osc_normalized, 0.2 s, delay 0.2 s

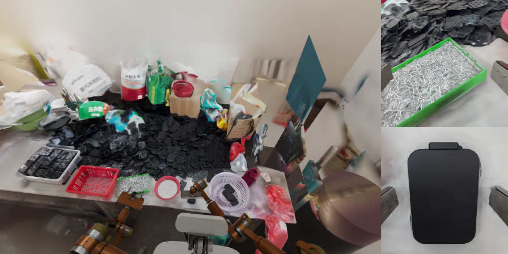R 455 46 26, 25 3 -97, 10 -100 -1, 74. L 429 437 115, 93 -4 -37, -15 -95 -28, 84. Camera -92 30 1322, 70 5 -71, 8 -100 1

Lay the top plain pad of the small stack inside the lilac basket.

[0.001, 0.000, -0.006, -0.004, 0.004, -0.003, -0.04, 0.000, 0.000, 0.000, 0.000, 0.000, 0.000, -0.97]
